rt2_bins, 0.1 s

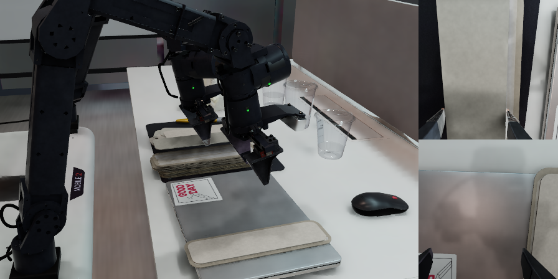R 375 -215 106, 24 2 -97, 9 -100 0, 80. L 327 18 77, 24 3 -97, 7 -100 -1, 56. Camera 143 -899 475, 19 90 -40, 98 -21 0

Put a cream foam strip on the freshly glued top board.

0 128 128 128 128 128 128 25 128 126 123 128 128 128 106
